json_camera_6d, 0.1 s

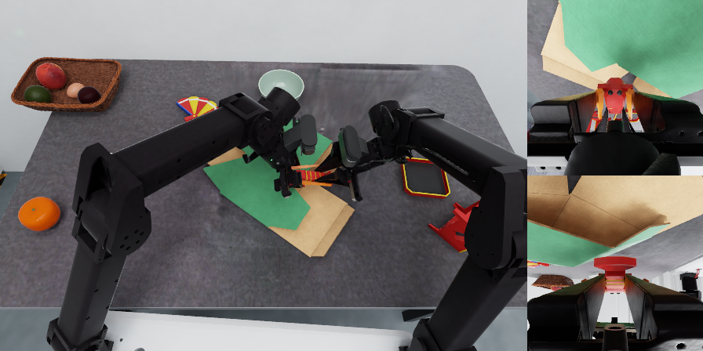R 126 0 711, -77 35 54, 3 86 -51, 22. L 77 1 709, 51 45 74, -3 -85 53, 49. Camera 717, 3 -53 -85
{"right": {"position": [0.126, 0.000, 0.711], "rotation": [0.638, 0.380, 0.670, 0.028, 0.858, -0.513], "gripper": 0.022}, "left": {"position": [0.077, 0.001, 0.709], "rotation": [-0.862, 0.289, 0.416, -0.029, -0.847, 0.531], "gripper": 0.049}}

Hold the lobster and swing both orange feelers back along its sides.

{"right": {"position": [0.127, 0.000, 0.711], "rotation": [0.638, 0.380, 0.670, 0.028, 0.858, -0.513], "gripper": 0.000}, "left": {"position": [0.080, 0.000, 0.708], "rotation": [-0.856, 0.295, 0.424, -0.031, -0.849, 0.528], "gripper": 0.049}}
